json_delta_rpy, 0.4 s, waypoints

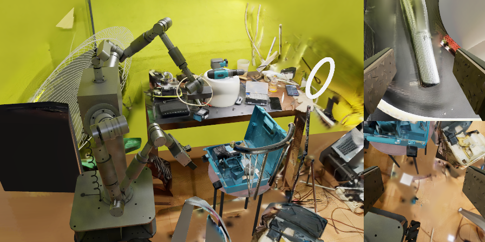R 353 -306 317, 55 16 -82, 27 -96 0, 75. L 512 308 283, 11 61 -78, 99 -8 8, 55. Camera 142 -1491 1376, 12 82 -56, 99 -14 0

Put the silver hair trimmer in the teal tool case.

{"right": {"position": {"x": 1.2, "y": 1.8, "z": 1.9}, "rotation": {"roll": 0.0, "pitch": -0.2, "yaw": -0.1}, "grip": 0.94}, "left": {"position": {"x": 3.0, "y": 7.7, "z": -9.5}, "rotation": {"roll": 0.0, "pitch": -0.1, "yaw": 0.0}, "grip": 0.63}}
